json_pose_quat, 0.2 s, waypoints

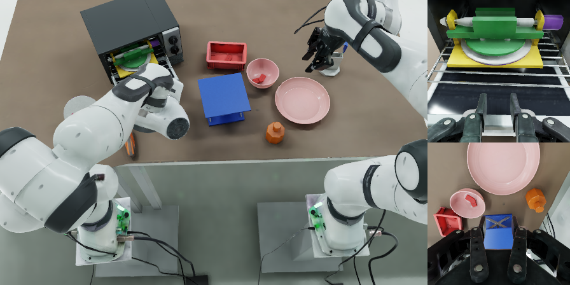R 384 -283 231, -2 35 -94, -100 -8 -1, 41. L 407 238 107, 78 37 -50, 42 -91 0, 30. Camera -317 18 1165, 42 0 -91, -2 -100 -1
{"right": {"position": [0.384, -0.283, 0.231], "rotation": [0.122, -0.722, 0.669, 0.128], "gripper": 0.041}, "left": {"position": [0.407, 0.238, 0.107], "rotation": [0.109, -0.846, -0.187, -0.487], "gripper": 0.030}}

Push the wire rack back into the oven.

{"right": {"rotation": [0.121, -0.722, 0.669, 0.128], "gripper": 0.042}, "left": {"position": [0.415, 0.237, 0.103], "rotation": [0.106, -0.846, -0.179, -0.491]}}
